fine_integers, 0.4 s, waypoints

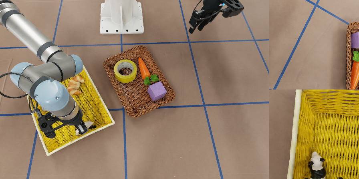R 676 -194 70, 0 0 -100, -85 -53 0, 54. L 335 322 238, 10 -21 -97, 42 -87 24, 56. Camera 872 2 803, -42 5 -90, 7 100 3
67561,-19384,6958,-27472,15186,62,5382,33463,32244,23847,28338,6516,714,5558

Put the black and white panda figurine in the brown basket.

66907,-19654,4068,-27527,15119,55,5432,33457,32271,23854,28341,6516,713,5539
